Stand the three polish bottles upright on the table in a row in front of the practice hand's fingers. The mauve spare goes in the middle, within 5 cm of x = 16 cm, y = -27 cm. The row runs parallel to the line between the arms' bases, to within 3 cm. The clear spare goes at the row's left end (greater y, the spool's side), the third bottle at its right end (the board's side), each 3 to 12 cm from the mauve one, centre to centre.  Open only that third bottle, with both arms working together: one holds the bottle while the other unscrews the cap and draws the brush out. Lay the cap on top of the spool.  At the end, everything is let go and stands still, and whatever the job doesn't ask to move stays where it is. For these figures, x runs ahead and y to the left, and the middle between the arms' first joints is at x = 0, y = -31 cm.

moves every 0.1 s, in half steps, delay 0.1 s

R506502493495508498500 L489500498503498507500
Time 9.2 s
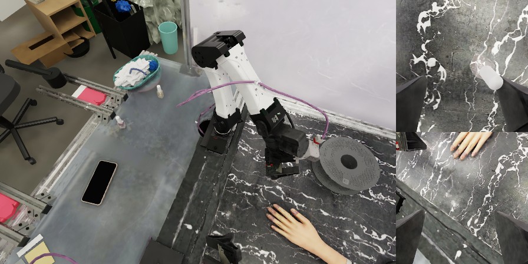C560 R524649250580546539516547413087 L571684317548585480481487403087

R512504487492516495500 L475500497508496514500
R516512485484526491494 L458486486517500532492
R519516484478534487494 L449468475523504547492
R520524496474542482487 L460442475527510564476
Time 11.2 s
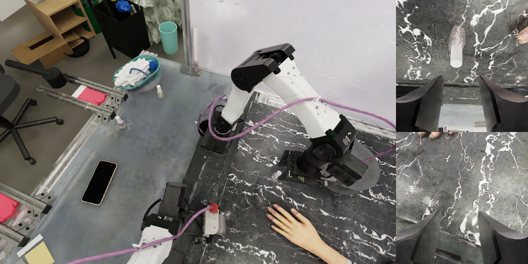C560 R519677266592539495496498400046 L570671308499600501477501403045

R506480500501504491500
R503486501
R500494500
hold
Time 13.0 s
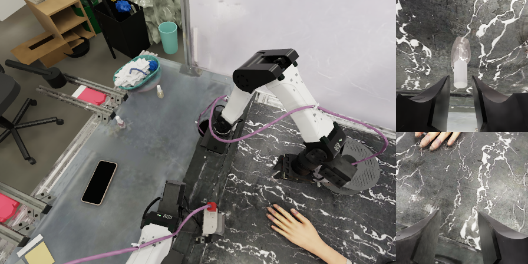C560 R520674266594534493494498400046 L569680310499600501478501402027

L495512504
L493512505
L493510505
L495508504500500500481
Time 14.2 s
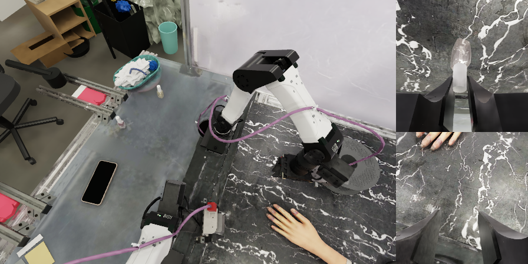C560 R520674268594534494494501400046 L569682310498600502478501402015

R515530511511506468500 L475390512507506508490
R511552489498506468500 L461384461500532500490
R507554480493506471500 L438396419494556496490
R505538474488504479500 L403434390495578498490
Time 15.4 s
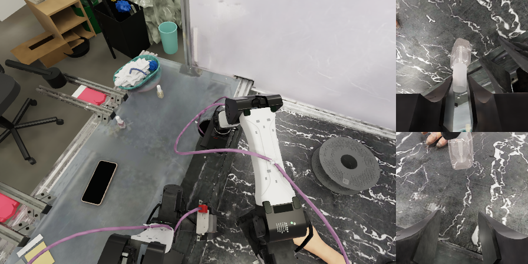C560 R521684269598520496495503400046 L533670268500600499409500459015

R499506481492502497500 L491570482497510499490
R501502491 L496546501502502499490
L497526508504502500490
L497512503
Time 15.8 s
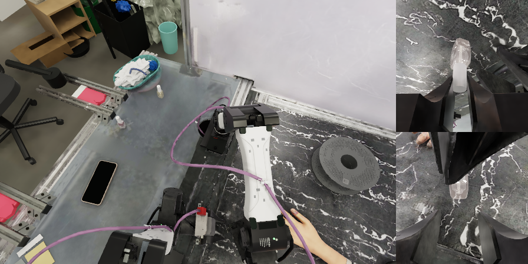C560 R521685266598518494494499400046 L530681266500600501406500465015

L497508503
L497506503
L497506503
L497506503
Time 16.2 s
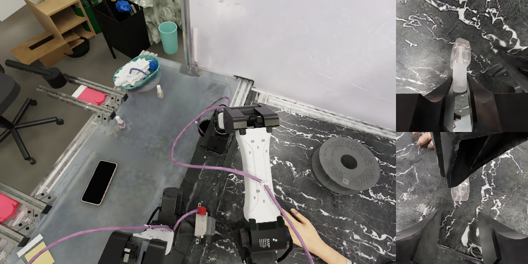C560 R521685266598517494494499400046 L530682266500600501406500465015

L497506503
L497506503
L497504503
L497504503
L499504503
L499504503
L499504503
R505494513504498500500 L499504503
R512488525508494499500 L501504502
R525484531512492497500 L501504504
R538482530512490497500 L501504502
R548492518508490499500 L499504503
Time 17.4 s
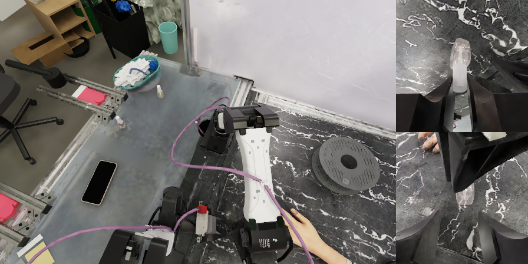C560 R523684268599516495495501400046 L530682266500600501406500465015

R552496512506490500500 L499504503
R542510498501496502500 L501504502
R532520489497500503500 L501504504
R518514497499498503488 L501504504
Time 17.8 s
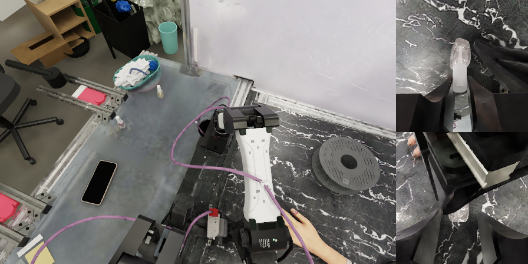C560 R530686265598516493493498400046 L530682266500600501406500465015

R508508505501496504488 L501504504
R505498513505494502491 L501504502
R502498510504496500500 L501504502
R504498509504496500500 L501504502
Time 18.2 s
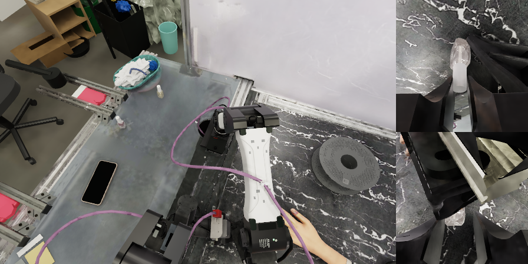C560 R532687264598517492492497400034 L530682266500600501406500465015

R504496509504496500500 L501504502
R504498509504496500476 L501504504
R501498508503496501476 L501504504
R501498504503498501483 L501504504
R501498502502500499486 L501504504
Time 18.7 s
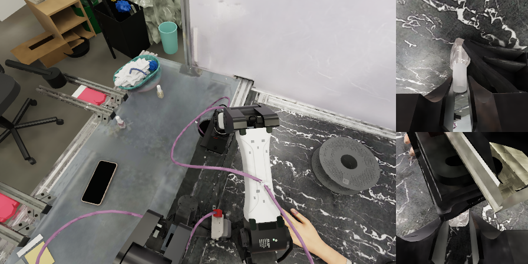C560 R532687265598518494494498400025 L530682266499600501406500465015

R500498500502500499486 L501504504
R500498500502500499486 L501504504
L501504504502472499490
L501502504502444499490
L500502504502402499490
L500502504502366499490
L501500504502342499490
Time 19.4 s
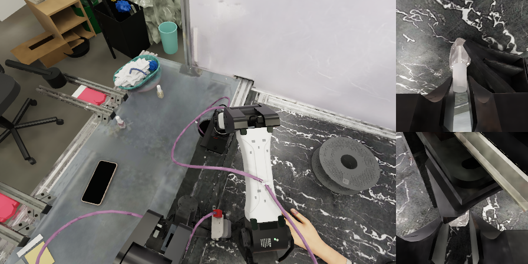C560 R532687265598518495495498400025 L530682266500600501415500447015

L501500502502330499490
L501498502502326499490
L501498504502324499490
L503498503502332499490
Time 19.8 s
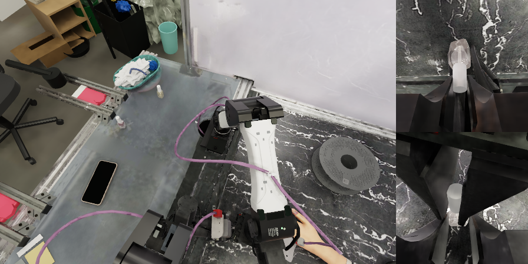C560 R532687265598518495495498400025 L530682266498600500471500404015

L503498501504338499490
L502490506506380500490
L504482509508420499490
L505476507506454498490
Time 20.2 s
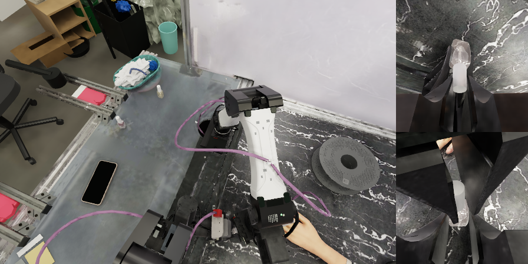C560 R532687266598518495496498400025 L530681266498600500535501406015

L506468504501474497490
L506468504500484496490
L506470504499488496490
L506470504499490496490
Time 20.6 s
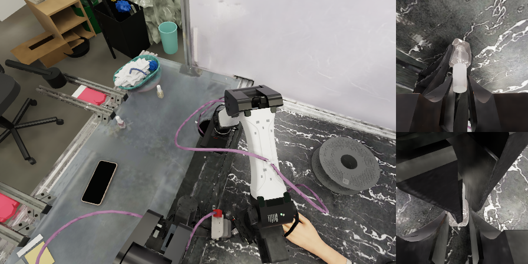C560 R532687265598518495495499400025 L530681265497600501545502411015

L506470504499492496490
L506470504499492496490
L506470504499492496490
L505470507499494496490
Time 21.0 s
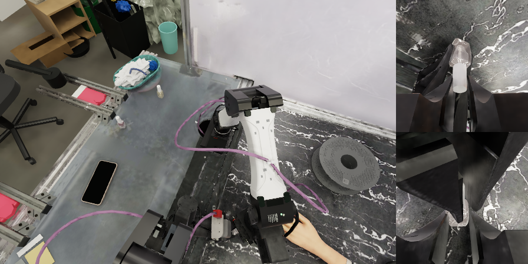C560 R532687265598518495495499400025 L530681265497600501547502412015

L505474507
L503478507
L503486507
L502496506
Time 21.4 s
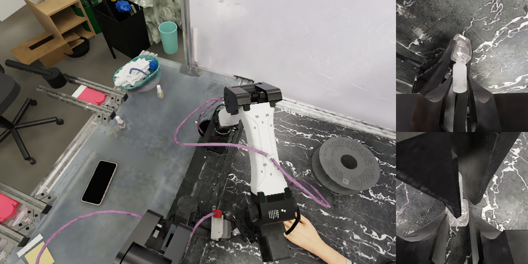C560 R532687265598517494494499400025 L530678265498600500549501413015

R500502504 L501502504
R500502504 L501502504
L501502504
hold
hold
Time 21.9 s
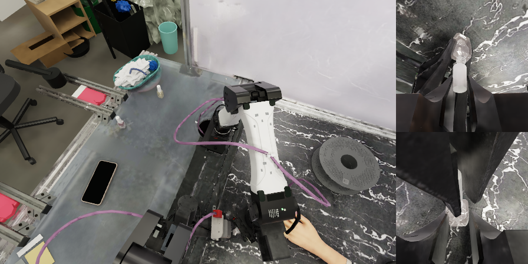C560 R532687265598517493493499400025 L530677265499600500549501413015

L497494514506516500490
L495484526511530502490
L496458534513554501490
L496438540516572502490
R499502496 L519430538514576492490
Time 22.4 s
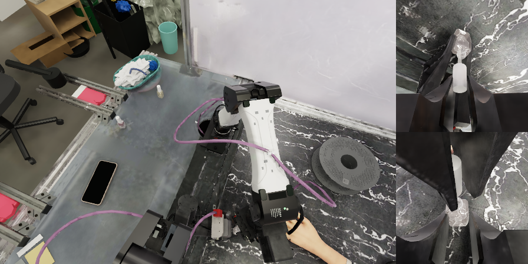C560 R532687266598518494494499400025 L530672267500600502538502408015

L541428527511574483490
L596450525504550460490
L645468529498526439490
R499498498502500499522 L673480546495512427490
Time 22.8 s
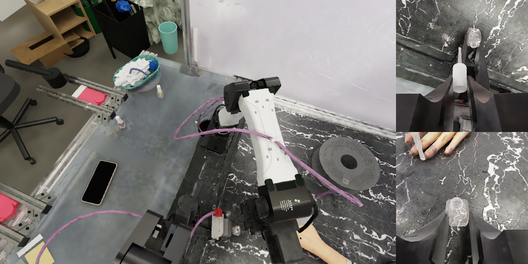C560 R532687265598518494494498400025 L537661272513599506509505401015

R500498500502500499522 L681476552494508423490
R500498500502500499519 L678472544489510423490
L679470535488512421490
L681472530488512419490
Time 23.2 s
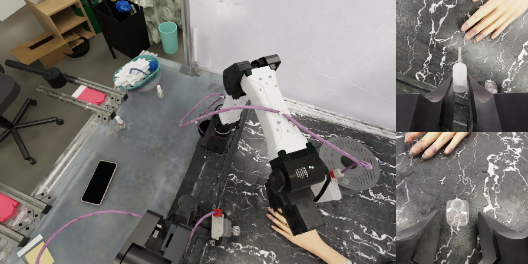C560 R532687265598518494494498400046 L557657285540591509508506401015

L686468526487512417490
R493500492496502501500 L687462523484512414490
R483500485493504503500 L690454525483510412490
R467492481489504504500 L678452523482510415490
